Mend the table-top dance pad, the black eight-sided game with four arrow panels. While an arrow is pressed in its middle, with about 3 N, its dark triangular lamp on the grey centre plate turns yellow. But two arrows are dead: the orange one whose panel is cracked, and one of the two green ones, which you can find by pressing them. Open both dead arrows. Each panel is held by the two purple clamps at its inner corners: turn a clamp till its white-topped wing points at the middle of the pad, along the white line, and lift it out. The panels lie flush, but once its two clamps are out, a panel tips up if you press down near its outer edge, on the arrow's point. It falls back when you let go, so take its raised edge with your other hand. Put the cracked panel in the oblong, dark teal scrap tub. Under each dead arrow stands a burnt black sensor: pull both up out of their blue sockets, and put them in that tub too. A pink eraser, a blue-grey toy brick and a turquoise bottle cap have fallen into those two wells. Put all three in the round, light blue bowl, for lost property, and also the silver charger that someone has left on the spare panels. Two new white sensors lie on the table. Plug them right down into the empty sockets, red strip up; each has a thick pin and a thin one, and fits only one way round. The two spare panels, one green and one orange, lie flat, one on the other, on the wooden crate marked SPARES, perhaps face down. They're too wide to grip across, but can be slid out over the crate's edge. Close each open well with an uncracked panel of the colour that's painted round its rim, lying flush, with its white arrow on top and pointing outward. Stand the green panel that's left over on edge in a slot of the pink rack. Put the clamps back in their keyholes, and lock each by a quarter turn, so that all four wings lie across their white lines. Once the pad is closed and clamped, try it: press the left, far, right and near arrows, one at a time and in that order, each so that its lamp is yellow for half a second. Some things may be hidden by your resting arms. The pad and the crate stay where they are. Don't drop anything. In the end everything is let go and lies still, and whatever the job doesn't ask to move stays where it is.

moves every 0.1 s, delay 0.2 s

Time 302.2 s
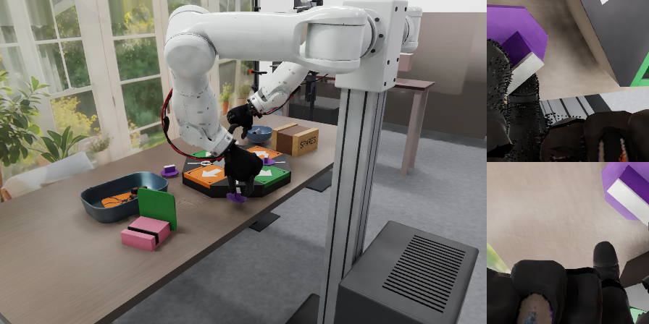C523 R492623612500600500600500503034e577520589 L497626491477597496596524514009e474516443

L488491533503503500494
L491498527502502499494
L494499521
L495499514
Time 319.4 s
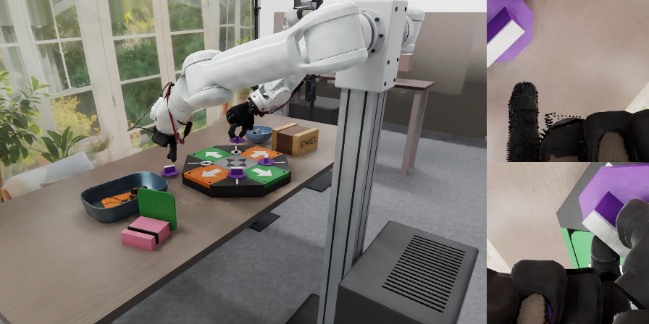C523 R493616587501600501600499503009e579508590 L435623551506599488456514589034e481538459

R501504491
R500503494
R500501497
hold
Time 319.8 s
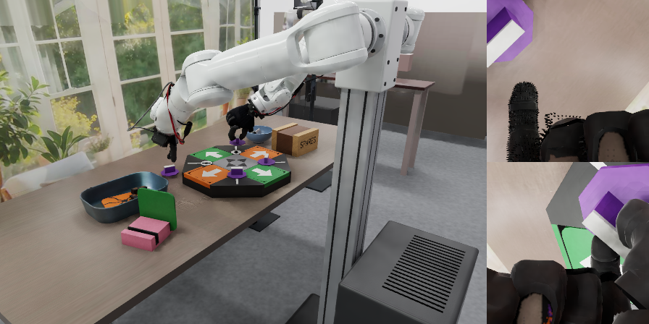C523 R493617584501600501600499503009e578509590 L435623551506599488456514589034e481538459

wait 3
R498502491
R497504485
R498504485
R499507490499500499494
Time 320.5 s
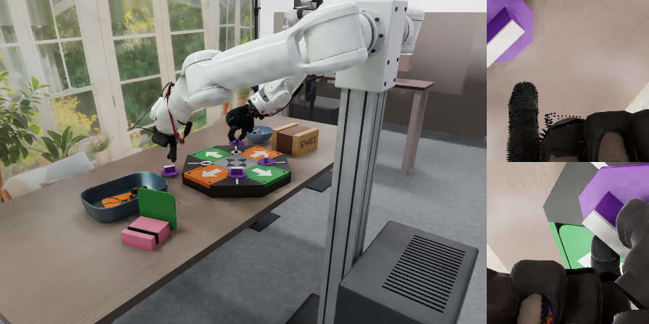C523 R493617582501600501600499503009e578509590 L435623551506599488456514589034e481538459

R499509494
R499509495
R499505498
R499502499
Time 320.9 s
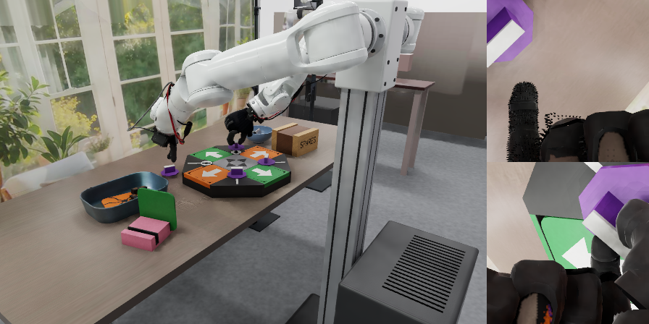C523 R493620578501600500600499503009e576511589 L435623551506599488456514589034e481538459

R499502501
R499504501
R500506500
R500506500
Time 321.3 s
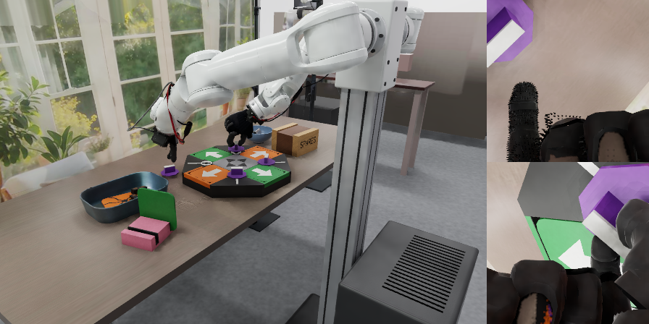C523 R492621578502600501600498503009e575512588 L435623551506599488456514589034e481538459

R500506500
R499506500
R499504500
hold
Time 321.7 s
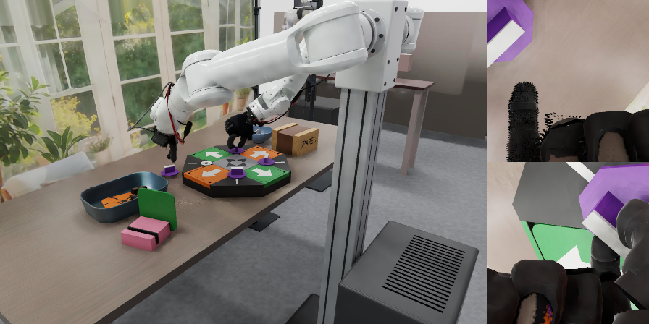C523 R492623578501600500600499502009e575513588 L435623551506599488456514589034e481538459

hold
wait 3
R500500500500508500494
R500500500500516500494
R500500500500519500494
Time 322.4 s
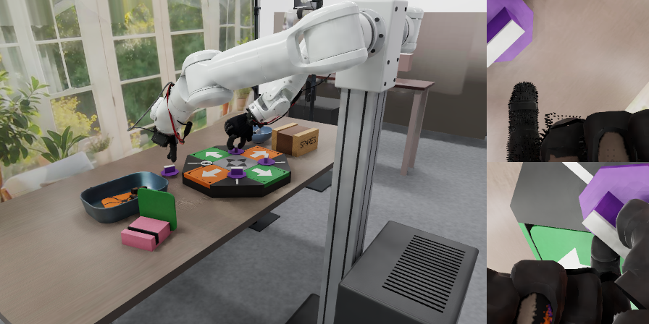C523 R492624578501600500600499500009e574514588 L435623551506599488456514589034e481538459

R499500499500519500494
R499500499500519500494
R499500499500519500494
R499500499500519500494
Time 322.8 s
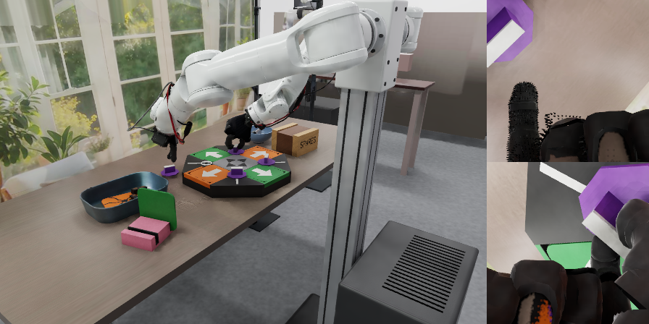C523 R492624578502600500596499473009e573516587 L435623551506599488456514589034e481538459

R499500500500518500494
R499500500500518500494
R499500500500519500494e495515495
R499500500500519500494e494515494
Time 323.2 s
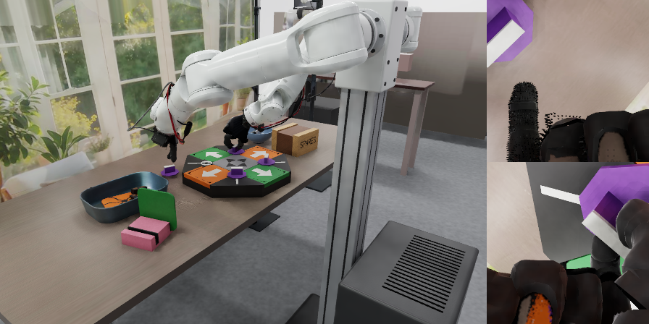C523 R492624579501600500585499448009e571520585 L435623551506599488456514589034e481538459

R499500500499520501494
R499500500500519500494
R499500500500519500494
R499499501502519499494e449465452
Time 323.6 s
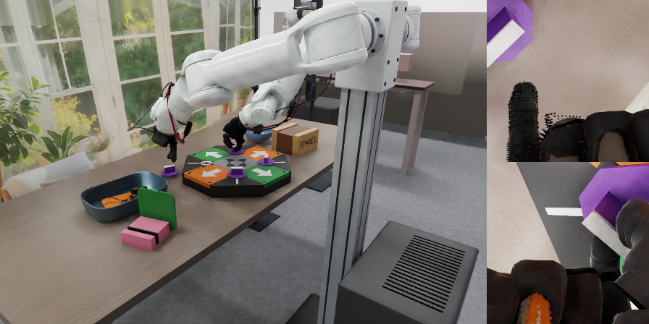C523 R492624579501600499569499428009e568525583 L435623551506599488456514589034e481538459

R500499502503522499494e454474450
R500499502503524499495e461482450
R500499502503524499495e467490452
R499499501502522499495e474496456
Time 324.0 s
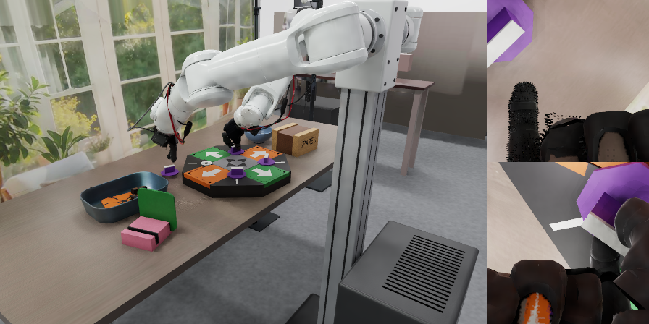C523 R491624579500600497546497411009e554516569 L435623551506599488456514589034e481538459

R499499500502519499495
R500499500502518499495
R500500501501518499495
R500500500501509499495
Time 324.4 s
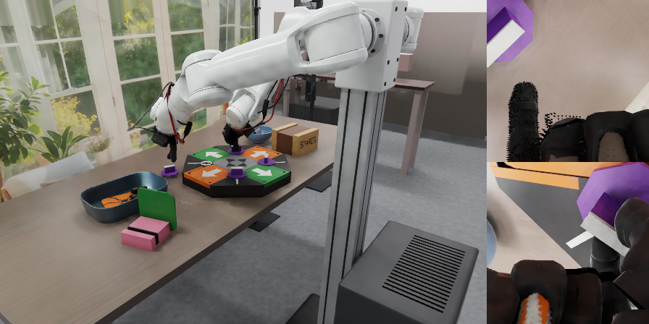C523 R491624579499600498515498401009e545514554 L435623551506599488456514589034e481538459

hold
hold
hold
hold
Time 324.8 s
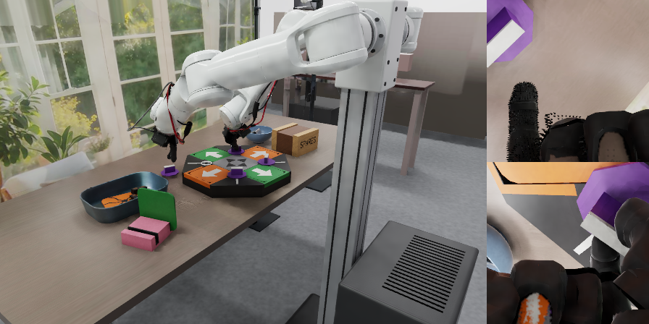C523 R491624579500600498503498400009e542516546 L435623551506599488456514589034e481538459

R501500501500507500495
R501500501500513500495
R500500500501508499495
hold
hold
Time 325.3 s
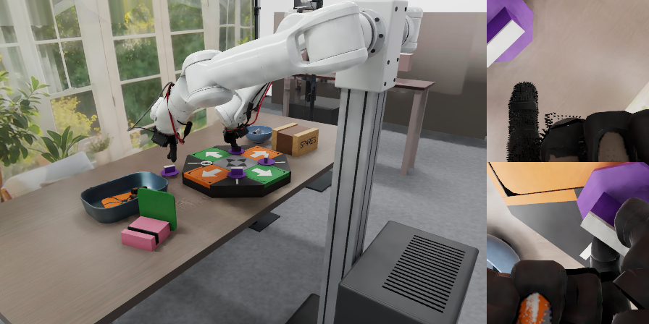C523 R491624580499600498492498400009e541517542 L435623551506599488456514589034e481538459

hold
hold
R500500500500500500526
R500500500500500500526
R500500500500500500515
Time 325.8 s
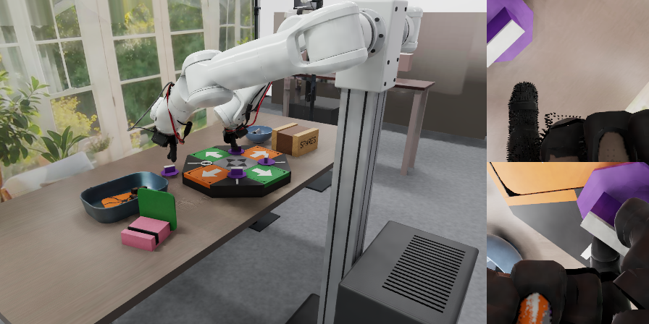C523 R491624580500600499492499400011e540518539 L435623551506599488456514589034e481538459

hold
hold
hold
hold
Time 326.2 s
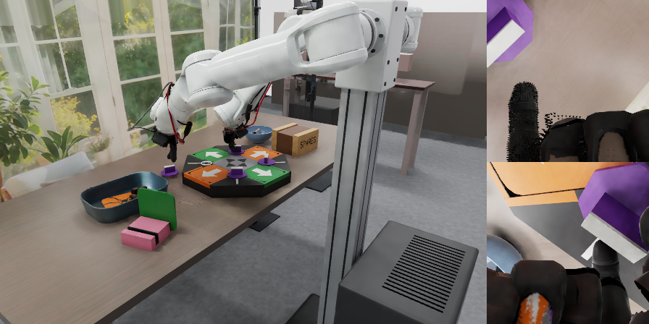C523 R491624580500600499491499400028e540516540 L435623551506599488456514589034e481538459

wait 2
R500488501
R501476501
R510467513499494501500
R521466523498489501500
R529470529499490500500
R527476527499491500500e518461529
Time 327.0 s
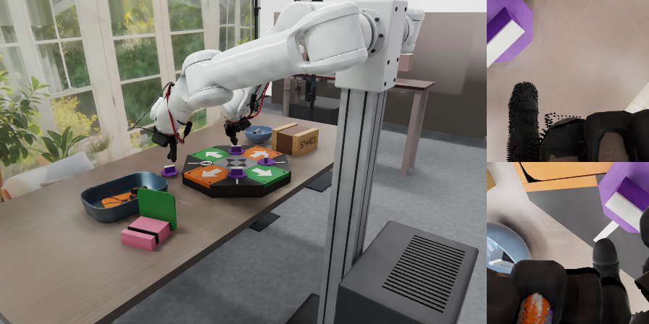C523 R494616582500600496498496400028e541506541 L435623551506599488456514589034e481538459

R527480525498491500500e520468531
R518488515497497501500
R517488516498496501500
R520486520498491501500
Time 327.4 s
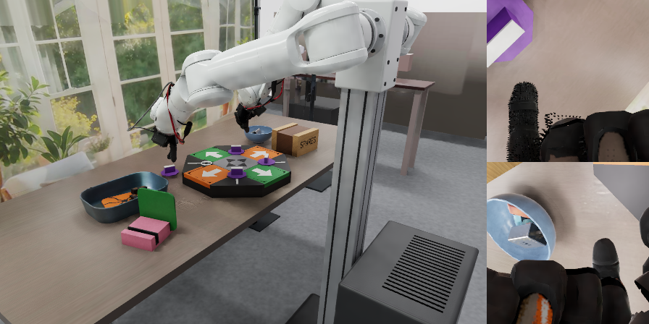C523 R504608591500600494512494401028e547491550 L435623551506599488456514589034e481538459

R528482527498492500500
R518487518499496500500e517484516
R518487517499496500500e518485517
R521486518497492501500
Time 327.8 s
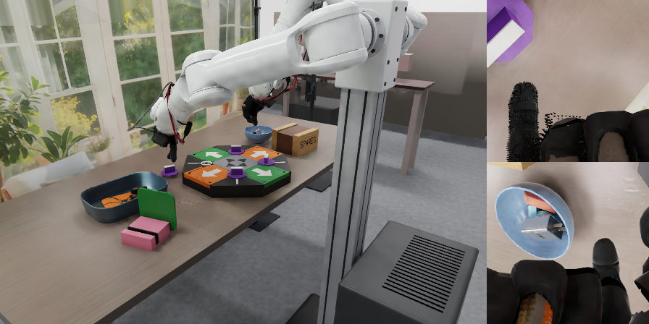C523 R511603599501600492524492403028e553483555 L435623551506599488456514589034e481538459

R527483525498492501500
R518488517499496500500
R517488516499496500500
R518487516498493501500
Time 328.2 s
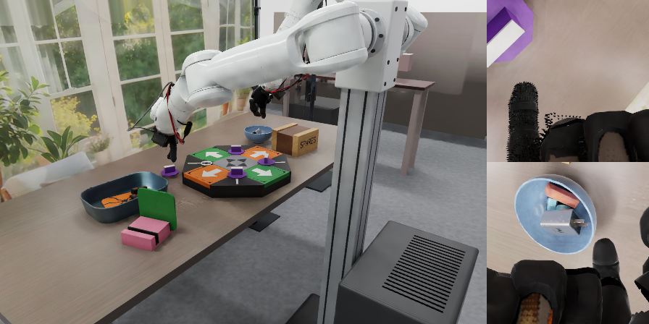C523 R519598606501599489535489407028e560476561 L435623551506599488456514589034e481538459

R521487519499495501500
R516489516499496501500
R511492511499497500500e513493508
R509493509500498500500e512494507
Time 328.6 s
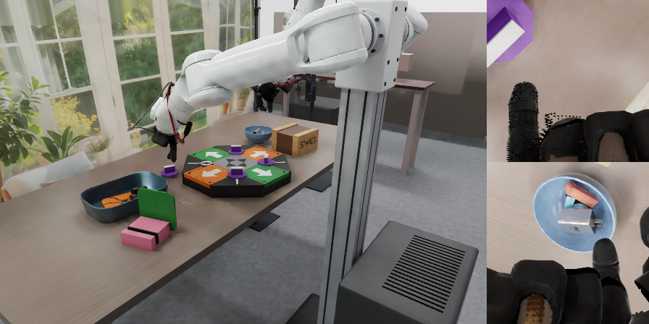C523 R525594612502599487543487411028e565472563 L435623551506599488456514589034e481538459

R508495507499498501500
R508495506
R507495506500498500500
R505496505
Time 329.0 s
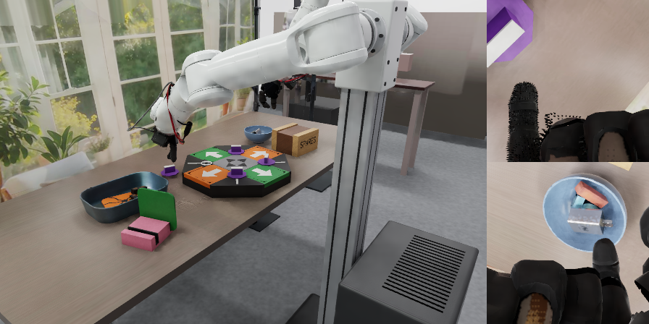C523 R528592615502599486547487413028e569470565 L435623551506599488456514589034e481538459

R505496506499499501500
R506496505499498501500
R505496505
R502498502
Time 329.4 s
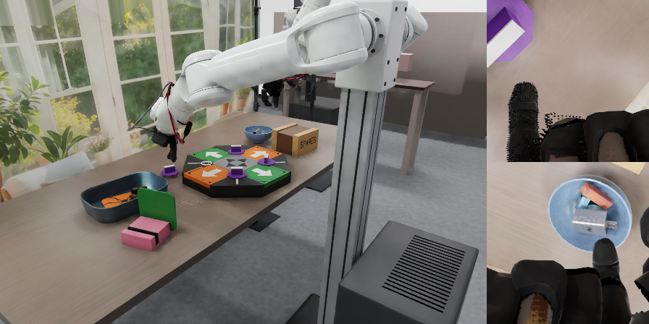C523 R530590617503599485550486414028e571469566 L435623551506599488456514589034e481538459

hold
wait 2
L499508500500498500500
L499514500
L501516500
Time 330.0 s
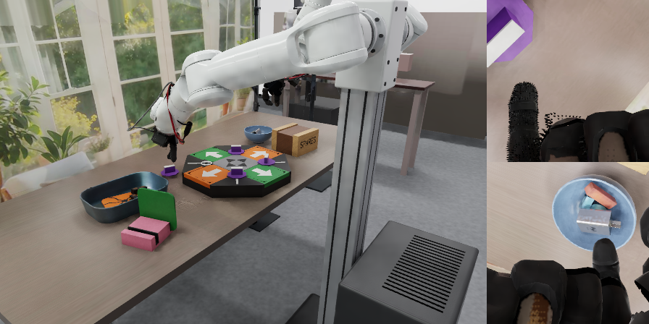C523 R531590618503599485550486415028e571469566 L435623551506599488456514589034e481538459

L501513500
L501511499
L501509500
L501509500499499500500
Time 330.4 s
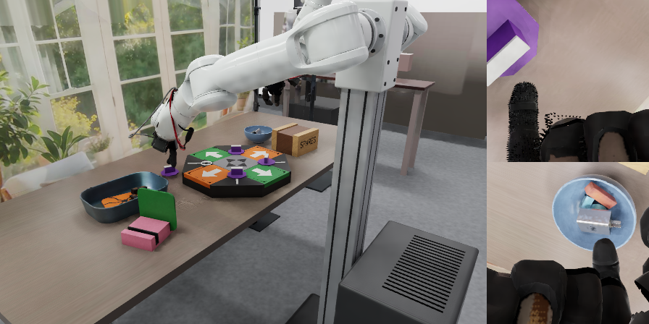C523 R531589618502599485550486415028e572468566 L435628551506599489454513588034e483542462

L501509500
L501509500
L501506500
L501503499
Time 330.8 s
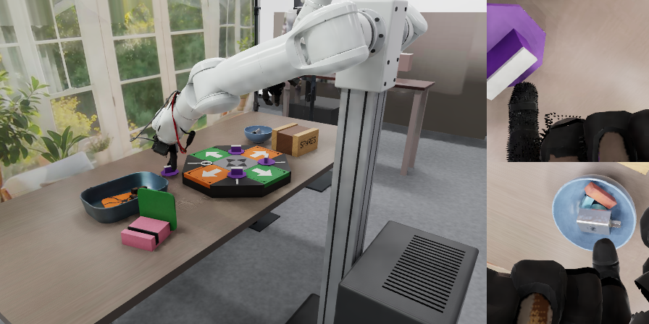C523 R531589618502599485550486415028e572468566 L435632551507599488453514587034e484543464

hold
hold
hold
L500501500500500500465
L500501500500500500465
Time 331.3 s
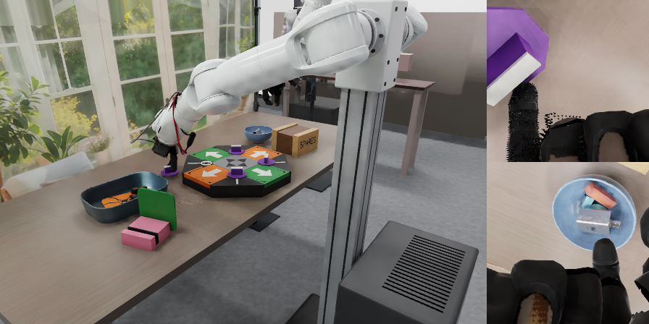C523 R531589618502599485550486415028e572468566 L435633551507599488453514587034e485544465

L501500500500500500494
L501500500500501500494
L501500500500500500494
hold
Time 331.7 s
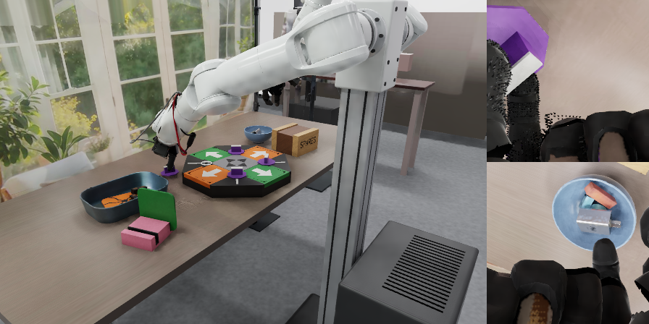C523 R531589618502599485550486415028e572468566 L435633551507599488453514587010e485544464

hold
hold
hold
L499489500
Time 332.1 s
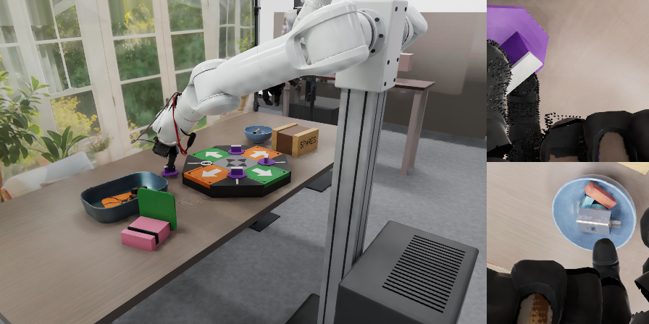C523 R531589618502599485550486415028e572468566 L435633551506599488453514587010e484543464

L499477500
L507466503501504501494
L517463504502508501494
L528475505503512501494
L533488504503514501494
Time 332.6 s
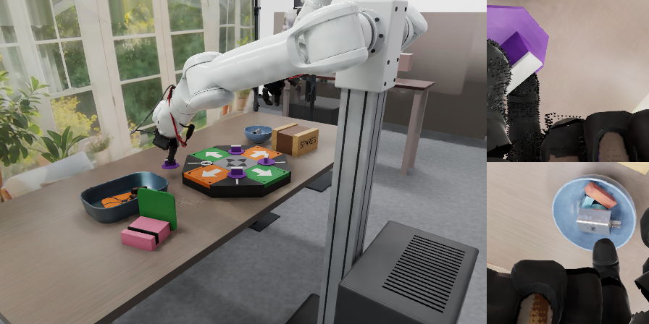C523 R531589618502599485550486415028e572468566 L437624550506599487456514589010e481539459

L528496502501511500494
L525497502501511500494
L525496502502511501494
L524497502502510501494
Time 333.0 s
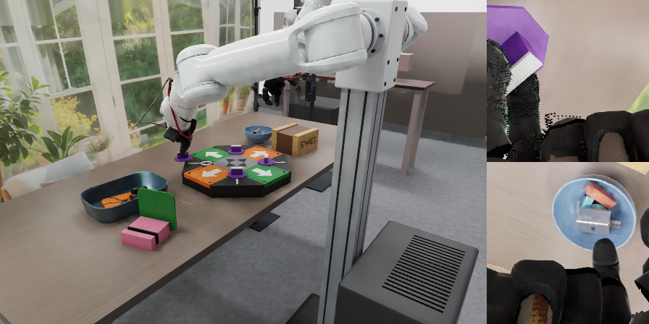C523 R531589618502599485550486415028e572468566 L449619552503599489472511595010e478535453

L517497502501507500494
L513498501501505500494
L512498501501505501494
L511498501501505501494
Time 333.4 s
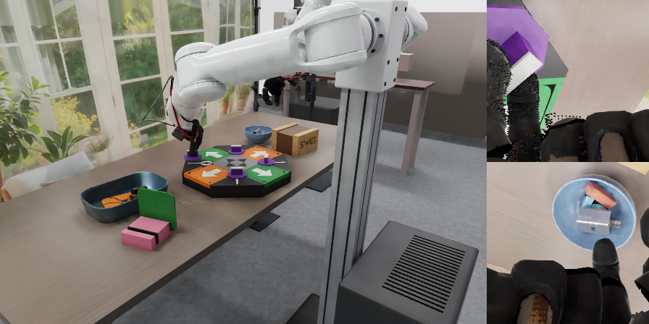C523 R531589618502599485550486415028e572468566 L457618552501600491483509598010e477534451

L509498501501504500494
L507498501500503500494
L507499501500503500494
L507498501501503500494e501503497
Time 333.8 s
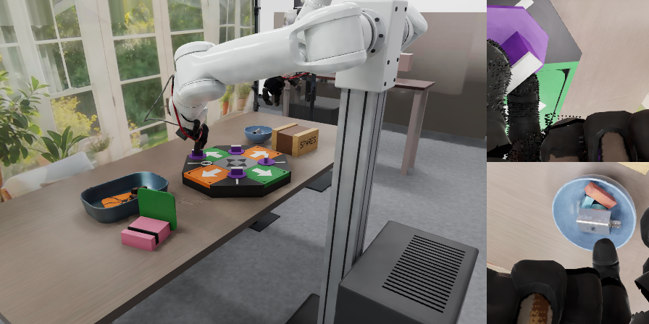C523 R531589618502599485550486415028e572468566 L461617553500600492489508599010e477533450

L508499501501504500494
L505499501
L502499501
hold
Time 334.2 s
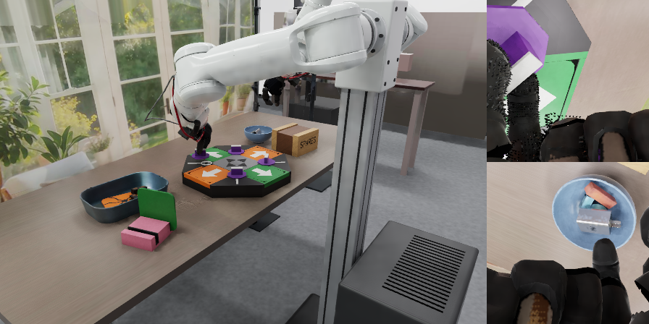C523 R531589618502599485550486415028e572468566 L464617553499600492493508599010e477534449

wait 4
L507502500
L513503499
L512503498
L506507498
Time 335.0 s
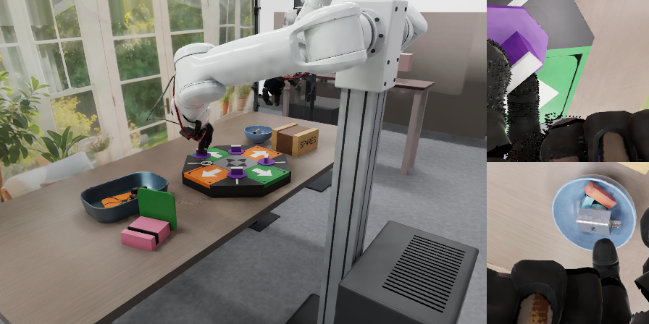C523 R531589618502599485550486415028e572468566 L466617553500600493494507600010e477534449

L503510499
L503510499
L502505500
L500502500
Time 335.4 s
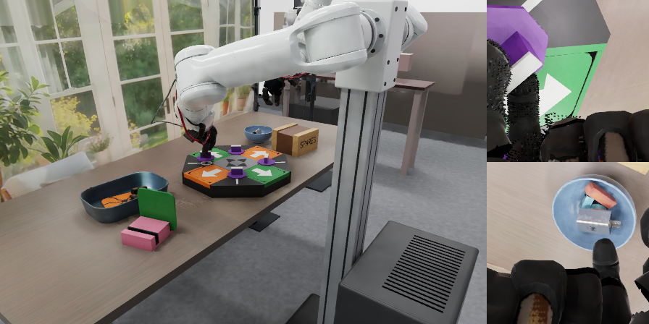C523 R531589618502599485550486415028e572468566 L468620553500600493494507600010e478535449

L500503500
L500505500
L500507499
L500507499
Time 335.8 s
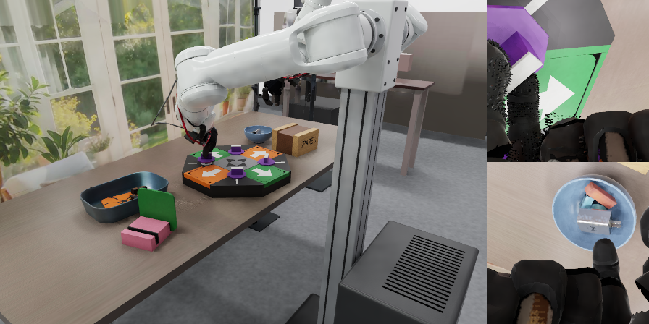C523 R531589618502599485550486415028e572468566 L469621553500600493494507600010e478536449

L500506500
L500506500
L500504500
L500502500
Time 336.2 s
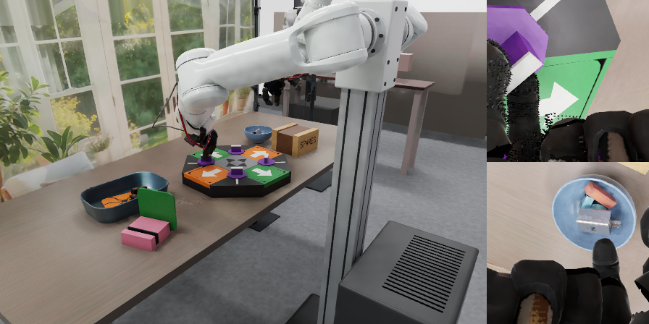C523 R531589618502599485550486415028e572468566 L469623552500600493494507600010e478537450

L500501500
hold
L501501500501492500494
L500500501501484500494
L501499500500481499494
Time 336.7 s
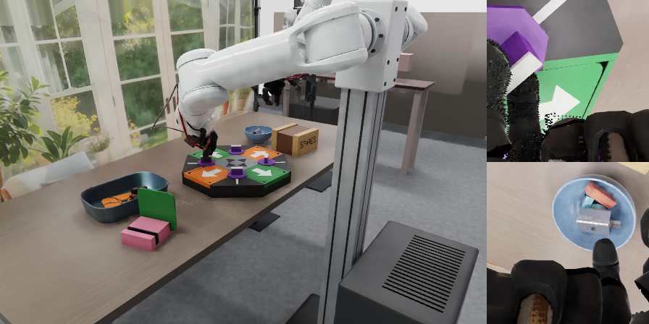C523 R531589618502599485550486415028e572468566 L468624553500600493491507599010e478537450

L501499500500481499494
L501500501500482500494
L501500501500482500494
L501500501500481500494
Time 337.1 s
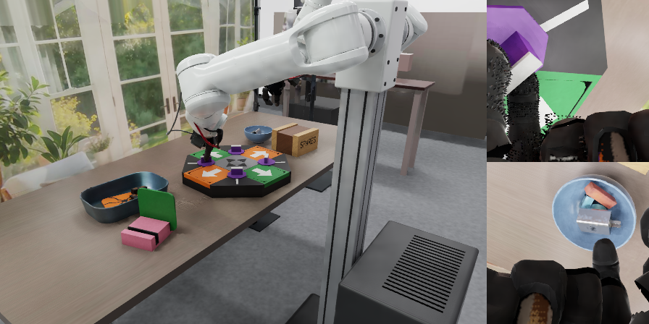C523 R531589618502599485550486415028e572468566 L468624553501600494465506593010e479540448

L501499501500481499494
L501499501500481499494
L501500501500481500494
L501500501500481500494
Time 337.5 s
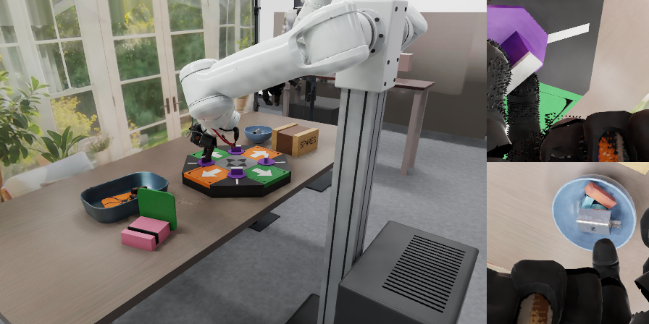C523 R531589618502599485550486415028e572468566 L468624553503600494440506580010e481543451

L501500501500482499494
L501500502500482499494e509511513
L500500502500481499494e510512514
L501500502500480499494
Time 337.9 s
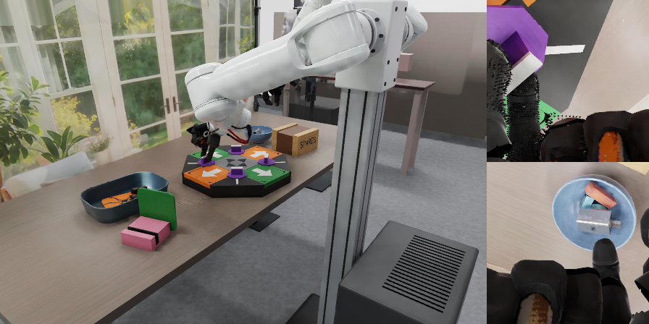C523 R531589618502599485550486415028e572468566 L468624553504600495420506560010e483545456

L501500502500481500494
L500500502500482500494
L500500501500482500494e516516514
L500500501500481500494e526532509
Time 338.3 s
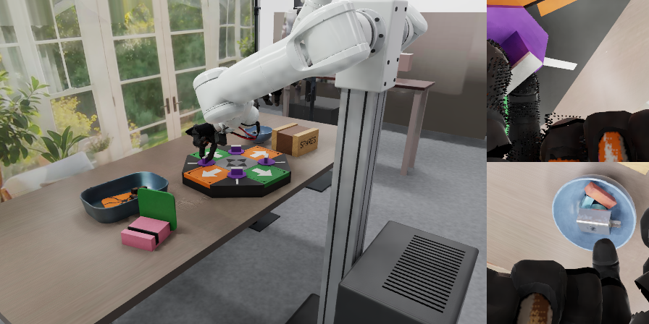C523 R531589618502599485550486415028e572468566 L467624554506600497406506535009e487550463

L501500501501479498494
L501501501502479497494
L500500502502480498494
L500500502501488498494
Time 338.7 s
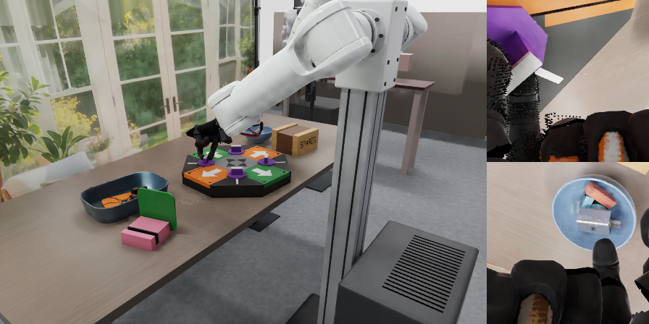C523 R531589618502599485550486415028e572468566 L467624554505600498400505509009e496558469

L501500502501496498494
hold
hold
hold
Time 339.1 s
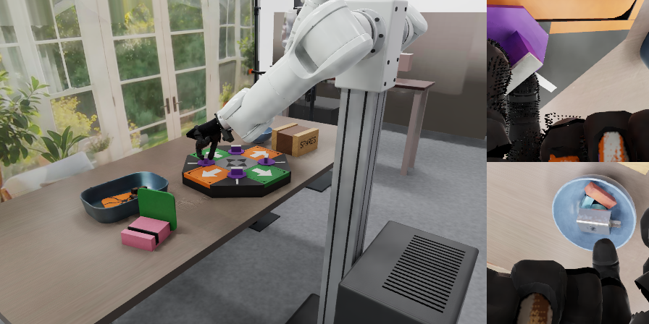C523 R531589618502599485550486415028e572468566 L467624554506600499400506495009e503563472

R491505493499496500471 L501500501500500500524
R481511487498492501471 L501500501500500500524
R474514483498489501500 L501500501501500500514
R472516481498488501500 Le511511497
